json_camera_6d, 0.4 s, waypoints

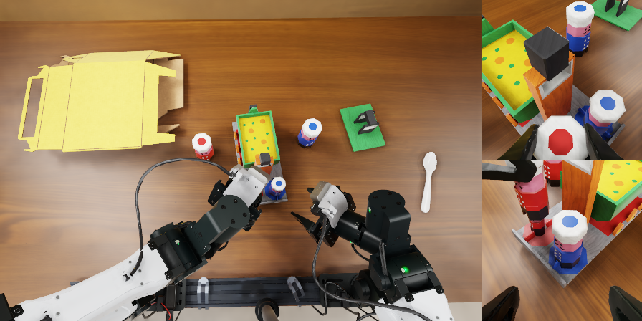R 139 95 694, -68 -31 67, 59 -76 25, 64. L 26 48 675, 49 -49 72, 80 58 -15, 31. Camera 791, 0 -31 -95
{"right": {"position": [0.139, 0.095, 0.694], "rotation": [-0.430, -0.566, -0.703, 0.595, -0.764, 0.251], "gripper": 0.064}, "left": {"position": [0.026, 0.048, 0.675], "rotation": [0.341, -0.653, -0.676, 0.803, 0.577, -0.152], "gripper": 0.031}}

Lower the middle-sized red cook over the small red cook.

{"right": {"position": [0.139, 0.095, 0.694], "rotation": [-0.430, -0.567, -0.703, 0.595, -0.763, 0.251], "gripper": 0.064}, "left": {"position": [0.026, 0.052, 0.676], "rotation": [0.342, -0.655, -0.674, 0.801, 0.578, -0.157], "gripper": 0.020}}
